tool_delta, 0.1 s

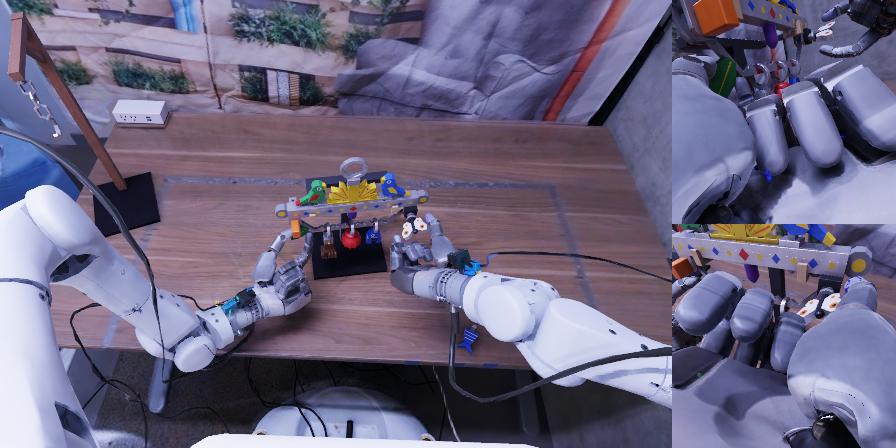R 140 660 459, -23 -7 97, 66 -75 10, 66, tips -58 -126 242, -54 -203 241, -19 -135 143, 4 -133 146, 21 -137 140. L -70 707 481, 45 -74 51, 83 55 6, 21, tips -78 151 215, -80 184 217, -35 141 113, -14 141 110, 7 145 107. Camera 881, 0 81 58, 100 0 0

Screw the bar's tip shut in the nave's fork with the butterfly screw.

R501502499501501473503t500500500i500500500m500500500r500500500 L500500500500500500479t500500500i500501500r500500500l500500500
